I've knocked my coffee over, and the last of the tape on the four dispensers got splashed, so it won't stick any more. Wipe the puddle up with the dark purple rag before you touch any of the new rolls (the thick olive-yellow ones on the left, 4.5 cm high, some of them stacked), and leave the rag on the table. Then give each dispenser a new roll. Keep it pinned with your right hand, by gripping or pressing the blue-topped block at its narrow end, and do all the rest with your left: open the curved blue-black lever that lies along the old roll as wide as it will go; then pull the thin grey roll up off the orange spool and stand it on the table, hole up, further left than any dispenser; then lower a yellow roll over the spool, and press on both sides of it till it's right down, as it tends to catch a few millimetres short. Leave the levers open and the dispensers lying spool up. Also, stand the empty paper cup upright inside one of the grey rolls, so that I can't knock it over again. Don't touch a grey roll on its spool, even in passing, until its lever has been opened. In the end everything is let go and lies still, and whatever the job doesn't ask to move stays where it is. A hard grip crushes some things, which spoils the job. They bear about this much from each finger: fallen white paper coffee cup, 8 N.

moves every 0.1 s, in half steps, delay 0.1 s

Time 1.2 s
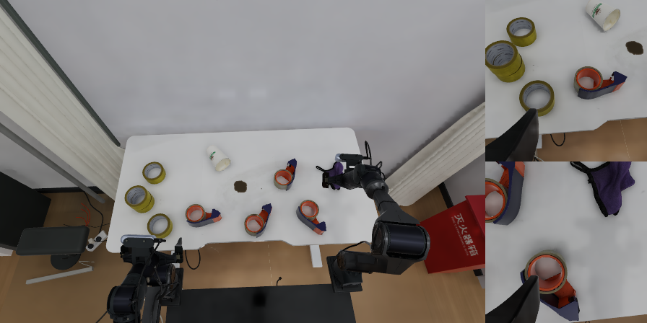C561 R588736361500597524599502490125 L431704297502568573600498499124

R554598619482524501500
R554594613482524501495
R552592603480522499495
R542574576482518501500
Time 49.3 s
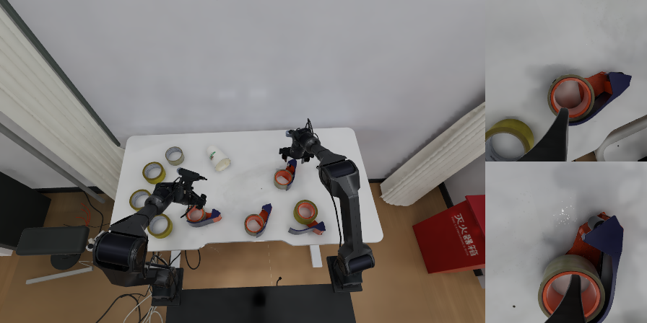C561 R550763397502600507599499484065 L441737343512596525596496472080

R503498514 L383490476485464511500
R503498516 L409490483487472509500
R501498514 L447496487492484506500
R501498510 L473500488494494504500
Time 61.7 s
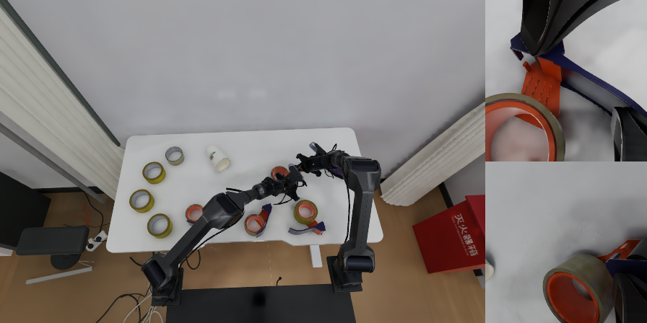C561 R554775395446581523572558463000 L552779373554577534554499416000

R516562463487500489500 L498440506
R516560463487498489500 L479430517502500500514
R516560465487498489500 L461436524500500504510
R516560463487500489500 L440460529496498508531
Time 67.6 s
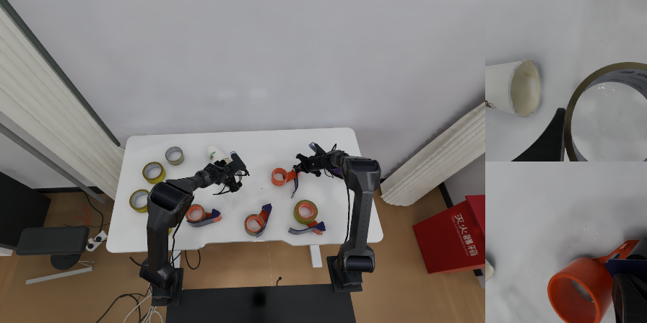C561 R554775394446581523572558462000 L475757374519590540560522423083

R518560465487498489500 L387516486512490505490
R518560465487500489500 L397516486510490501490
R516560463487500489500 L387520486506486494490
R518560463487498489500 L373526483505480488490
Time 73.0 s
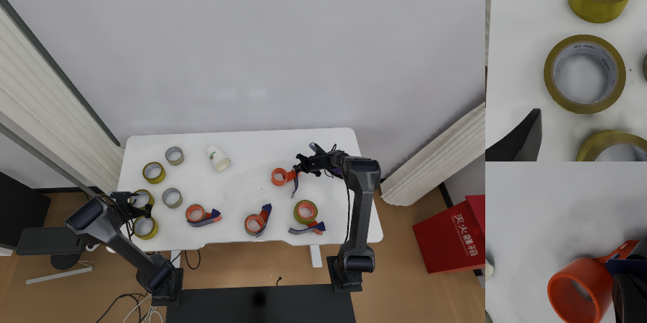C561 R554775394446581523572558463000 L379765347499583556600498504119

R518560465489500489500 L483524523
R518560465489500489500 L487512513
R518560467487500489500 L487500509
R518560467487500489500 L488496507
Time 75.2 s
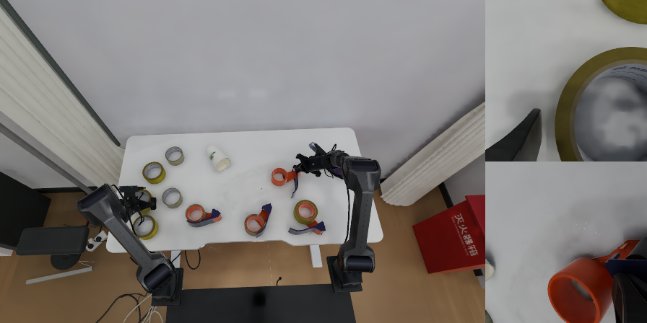C561 R554775394446581523572558462000 L377786359497584554600500506117

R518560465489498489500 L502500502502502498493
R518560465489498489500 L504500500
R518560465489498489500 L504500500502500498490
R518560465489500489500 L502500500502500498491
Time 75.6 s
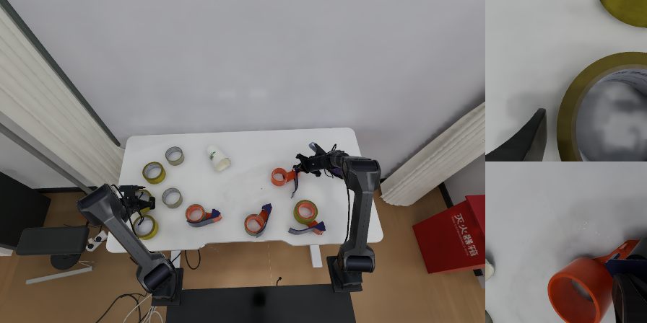C561 R554775394446581523572558462000 L377786359498584554600500505108

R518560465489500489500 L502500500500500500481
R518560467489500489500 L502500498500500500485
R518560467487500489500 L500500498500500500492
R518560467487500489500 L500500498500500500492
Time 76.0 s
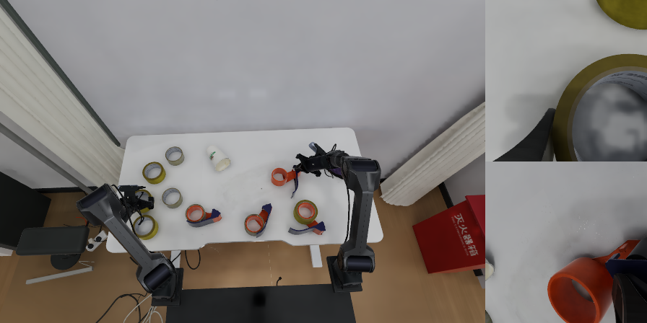C561 R554775394446581523572559463000 L377786360498584555600499505097

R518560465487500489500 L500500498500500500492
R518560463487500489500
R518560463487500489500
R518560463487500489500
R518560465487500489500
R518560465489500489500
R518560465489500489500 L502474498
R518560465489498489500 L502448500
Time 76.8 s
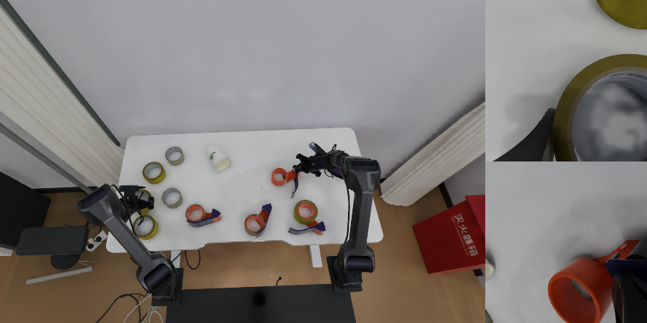C561 R554775394446581523572559463000 L377786359498584555600499505097

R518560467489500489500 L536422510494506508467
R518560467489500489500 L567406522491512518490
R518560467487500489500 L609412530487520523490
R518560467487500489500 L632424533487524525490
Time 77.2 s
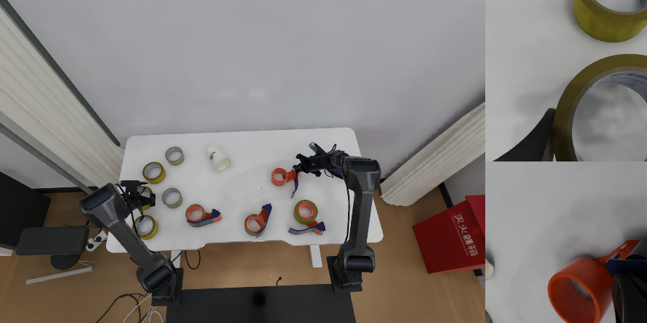C561 R554775394446581523572559463000 L387773361496586551600505498097

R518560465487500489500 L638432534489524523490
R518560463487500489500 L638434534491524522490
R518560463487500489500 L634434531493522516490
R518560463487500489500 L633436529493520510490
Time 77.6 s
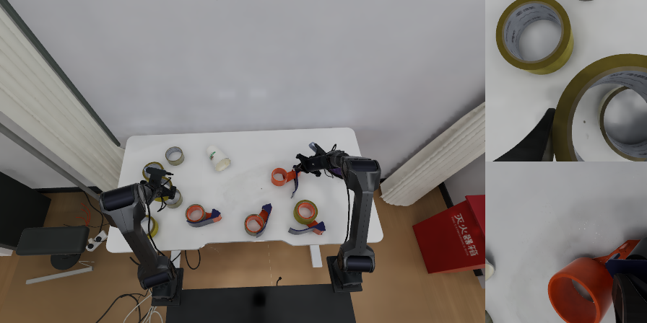C561 R554775394446581523572559462000 L410763366494588546597517481097

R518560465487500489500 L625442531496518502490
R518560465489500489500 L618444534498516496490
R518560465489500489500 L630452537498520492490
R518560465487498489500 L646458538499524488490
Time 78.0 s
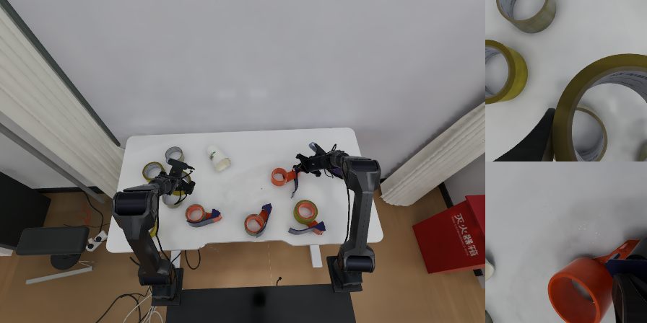C561 R553775394446581523572559463000 L430756370498590543594516471097

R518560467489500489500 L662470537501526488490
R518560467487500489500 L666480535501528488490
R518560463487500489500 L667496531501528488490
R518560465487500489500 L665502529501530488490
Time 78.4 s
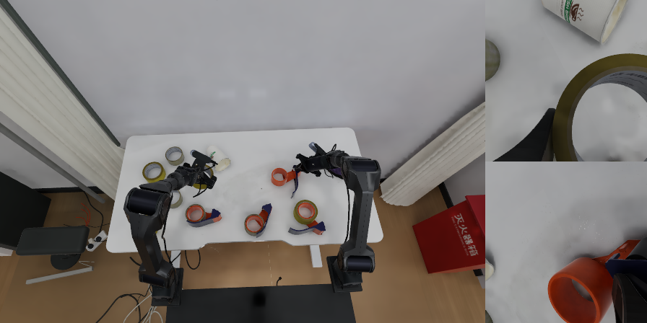C561 R553775394446581523572559463000 L456754376511590543589510456097

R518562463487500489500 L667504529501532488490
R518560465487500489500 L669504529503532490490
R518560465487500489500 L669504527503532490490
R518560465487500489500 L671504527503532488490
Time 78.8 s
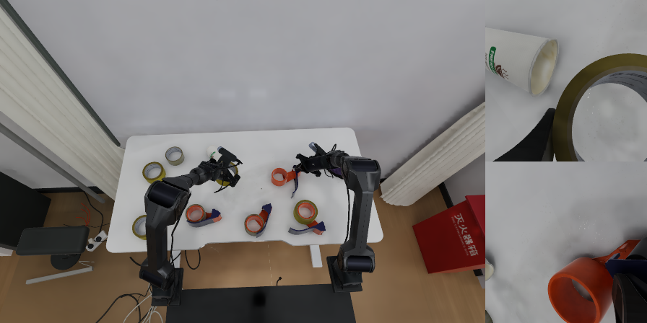C561 R553775394446581523572559463000 L483757380523589540580506441097

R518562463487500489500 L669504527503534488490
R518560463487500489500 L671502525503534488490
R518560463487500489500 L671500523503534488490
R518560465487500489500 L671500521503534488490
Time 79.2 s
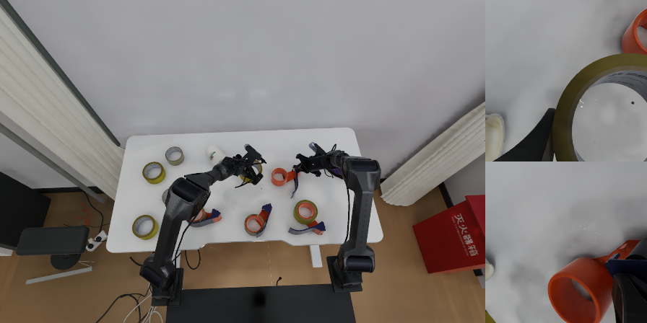C561 R553775394446581523572559463000 L509761385535587535568502427097

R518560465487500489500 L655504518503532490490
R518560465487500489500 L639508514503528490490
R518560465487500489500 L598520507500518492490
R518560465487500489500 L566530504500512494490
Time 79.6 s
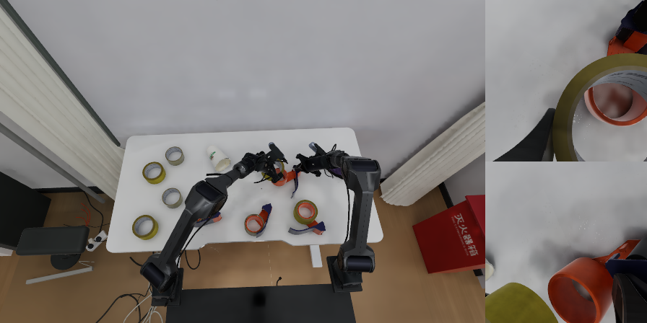C561 R553775394446581523572559463000 L531766389543585530556500417097

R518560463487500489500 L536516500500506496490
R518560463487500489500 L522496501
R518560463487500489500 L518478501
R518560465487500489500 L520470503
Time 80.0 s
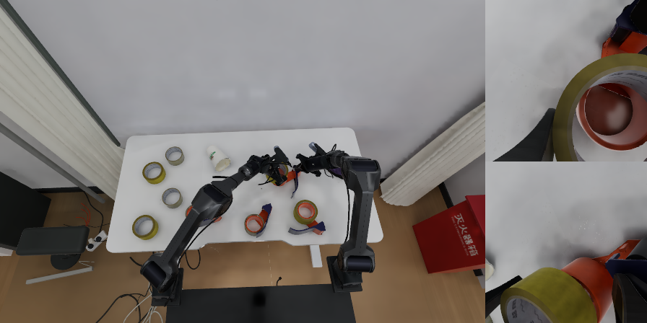C561 R553775394446581523572559463000 L533772388543586528555499417097

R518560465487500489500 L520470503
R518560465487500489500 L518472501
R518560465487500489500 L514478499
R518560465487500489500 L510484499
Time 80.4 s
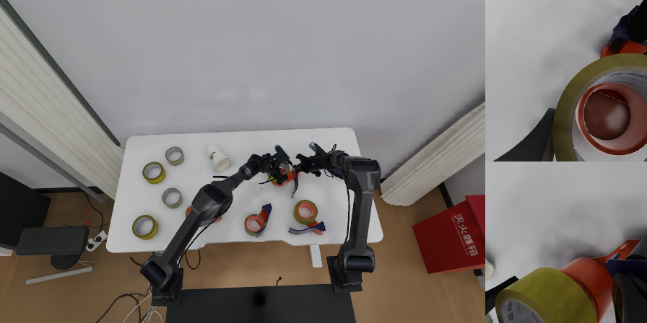C561 R553775394446581523572559463000 L534771389544585528555499416097

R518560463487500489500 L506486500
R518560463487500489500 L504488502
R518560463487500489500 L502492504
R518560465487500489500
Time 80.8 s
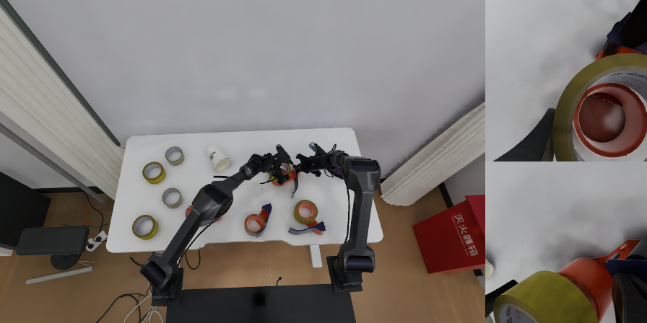C561 R553775394446581523572559463000 L535769389545584529554499416097

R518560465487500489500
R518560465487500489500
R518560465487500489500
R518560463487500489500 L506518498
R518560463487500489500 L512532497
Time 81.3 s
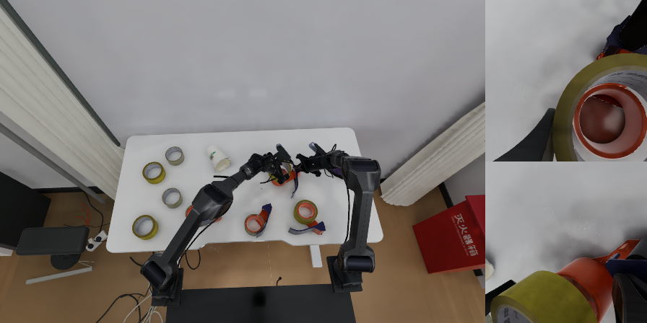C561 R553775394446581523572559463000 L536768389546584529554500416097

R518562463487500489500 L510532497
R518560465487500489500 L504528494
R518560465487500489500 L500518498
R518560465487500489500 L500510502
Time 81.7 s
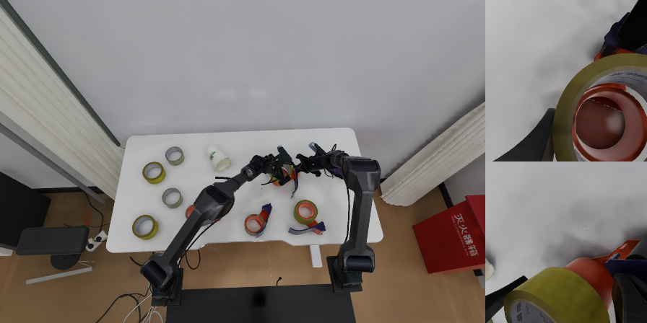C561 R553775394446581523572559463000 L537772388546584528554499416097

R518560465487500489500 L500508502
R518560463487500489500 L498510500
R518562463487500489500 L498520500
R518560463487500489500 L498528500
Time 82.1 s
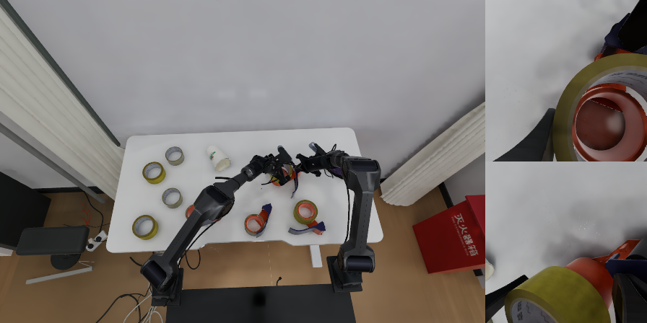C561 R553775394446581523572559463000 L537772388546584528554499416097

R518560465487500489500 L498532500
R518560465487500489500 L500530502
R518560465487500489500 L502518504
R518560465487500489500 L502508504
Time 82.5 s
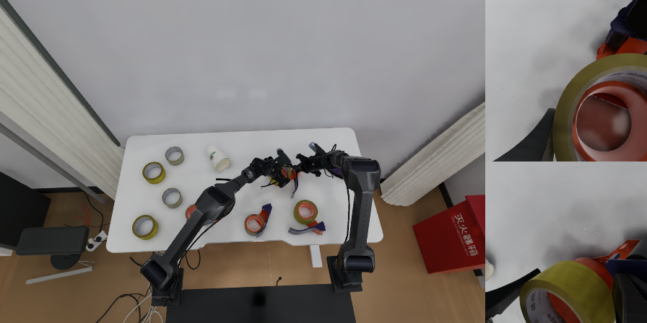C561 R553775394446581523572559463000 L537778388545585528554499416097

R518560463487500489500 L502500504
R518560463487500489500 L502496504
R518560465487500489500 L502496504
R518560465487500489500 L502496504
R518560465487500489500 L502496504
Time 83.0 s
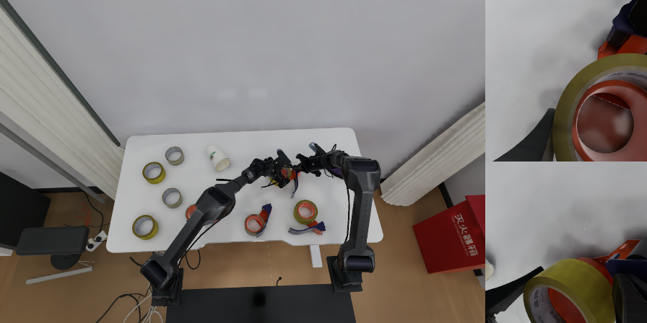C561 R553775394446581523572559463000 L537778388545585528554499416097

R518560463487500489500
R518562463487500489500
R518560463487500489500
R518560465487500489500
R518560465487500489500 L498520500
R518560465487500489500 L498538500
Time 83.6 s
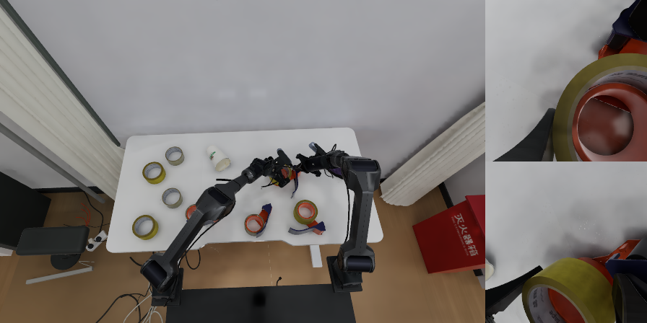C561 R553775394446581523572559463000 L537778388545584529554499416097

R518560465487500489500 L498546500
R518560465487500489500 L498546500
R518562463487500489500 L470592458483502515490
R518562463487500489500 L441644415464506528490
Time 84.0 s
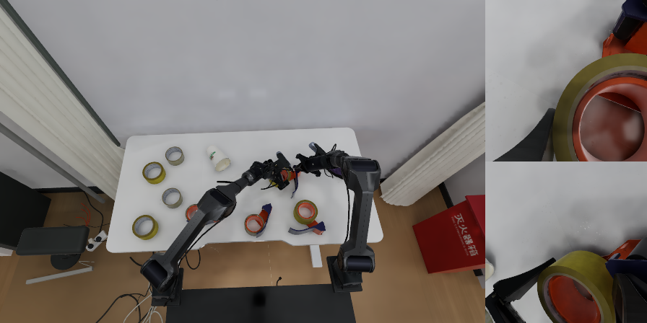C561 R553775394446581523572559463000 L537783388545584529554499416097

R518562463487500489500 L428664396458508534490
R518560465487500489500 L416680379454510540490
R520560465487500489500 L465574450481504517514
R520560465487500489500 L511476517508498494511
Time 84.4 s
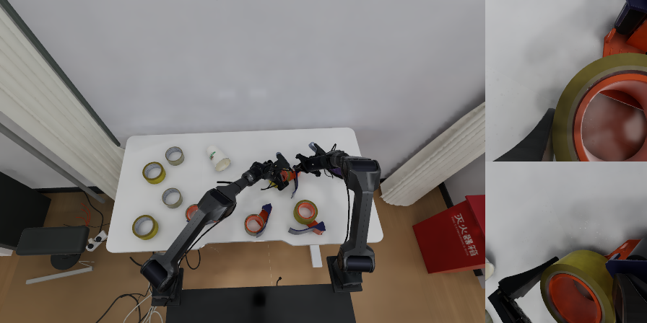C561 R553775394446581523572559463000 L537785388545585528554499416098

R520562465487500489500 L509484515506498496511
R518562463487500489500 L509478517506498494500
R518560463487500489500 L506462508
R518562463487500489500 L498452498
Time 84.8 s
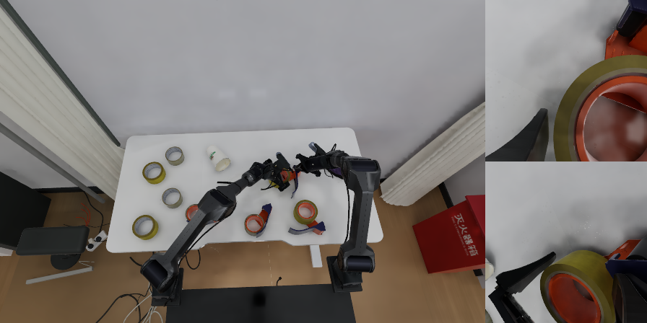C561 R553775394446581523572559463000 L537784389546584529555500416109

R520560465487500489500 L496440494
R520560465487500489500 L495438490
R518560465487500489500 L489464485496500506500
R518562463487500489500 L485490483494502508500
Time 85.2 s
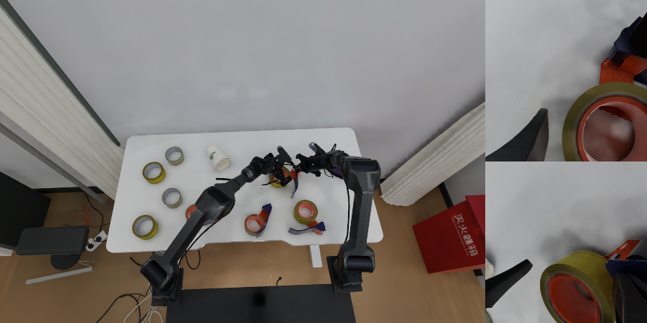C561 R553775394446581523572559463000 L538772391548582532555500416109

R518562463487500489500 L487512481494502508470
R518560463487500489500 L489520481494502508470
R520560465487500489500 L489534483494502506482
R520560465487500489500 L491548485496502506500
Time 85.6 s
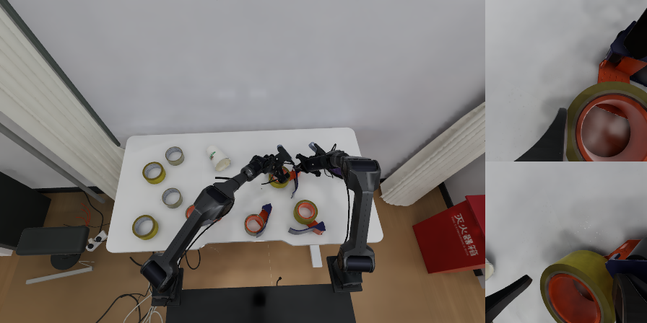C561 R553775394446581523572559463000 L538772390547583531555500416080

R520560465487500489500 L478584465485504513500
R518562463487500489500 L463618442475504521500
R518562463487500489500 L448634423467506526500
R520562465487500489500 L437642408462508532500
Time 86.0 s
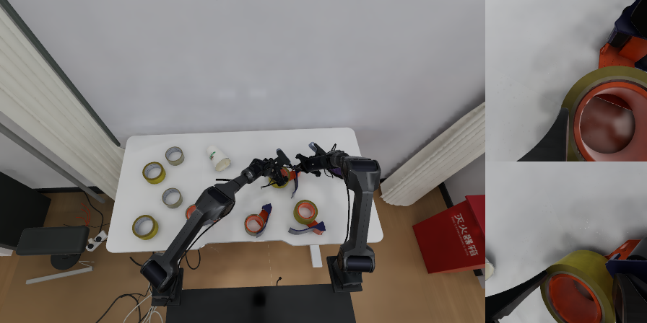C561 R553775394446581523572559463000 L536778388545584529554499416079

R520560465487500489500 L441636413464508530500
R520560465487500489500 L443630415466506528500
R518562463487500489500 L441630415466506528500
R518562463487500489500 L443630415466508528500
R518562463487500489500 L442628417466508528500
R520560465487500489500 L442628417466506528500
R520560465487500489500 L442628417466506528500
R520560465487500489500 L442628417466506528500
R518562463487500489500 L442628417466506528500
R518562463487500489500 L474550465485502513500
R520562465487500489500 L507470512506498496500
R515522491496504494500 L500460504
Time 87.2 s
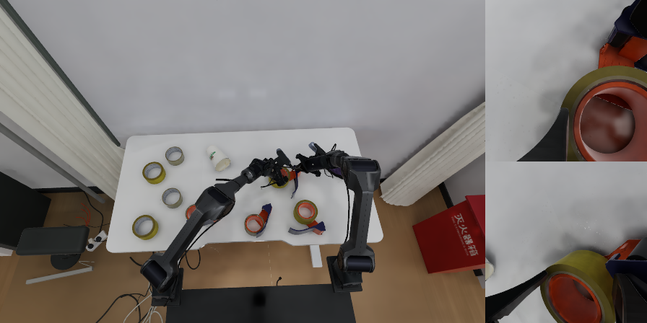C561 R553775394446581523572559463000 L536778388545584529554499416079

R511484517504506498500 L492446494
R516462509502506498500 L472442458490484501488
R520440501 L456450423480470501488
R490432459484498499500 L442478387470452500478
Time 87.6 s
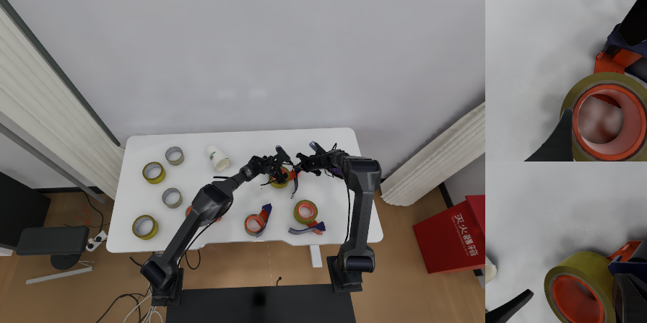C561 R554771395447581525571559462000 L534767385544585530560496420068

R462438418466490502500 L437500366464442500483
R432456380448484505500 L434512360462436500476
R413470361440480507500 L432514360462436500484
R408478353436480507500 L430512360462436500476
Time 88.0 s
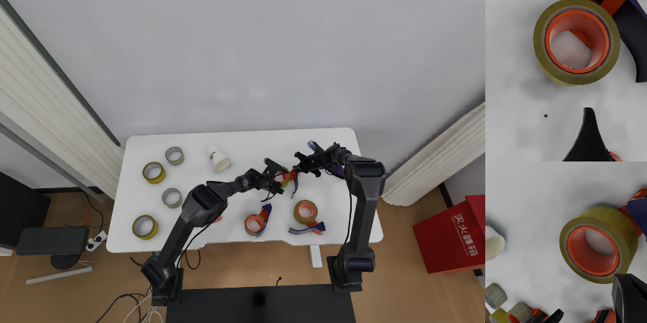C561 R545762380443582503572552454000 L524766363535590526583483447037

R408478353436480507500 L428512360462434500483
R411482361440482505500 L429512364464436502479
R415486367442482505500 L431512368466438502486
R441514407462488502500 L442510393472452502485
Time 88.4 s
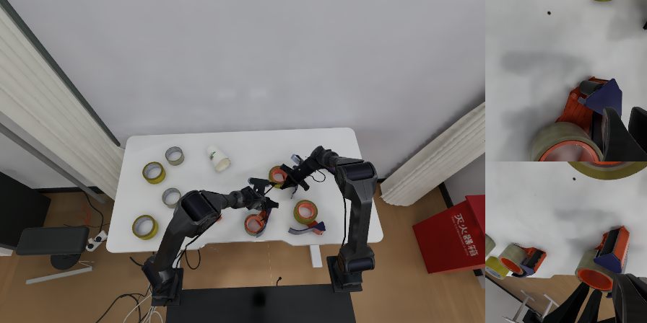C561 R529757358441575470576539447000 L514766341527594520596475485007

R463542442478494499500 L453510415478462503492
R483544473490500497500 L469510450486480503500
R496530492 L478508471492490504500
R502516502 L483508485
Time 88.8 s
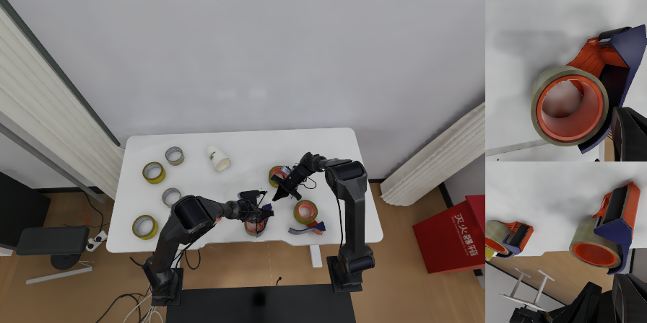C561 R524761350442571460578534447000 L510765332525595516597474503000

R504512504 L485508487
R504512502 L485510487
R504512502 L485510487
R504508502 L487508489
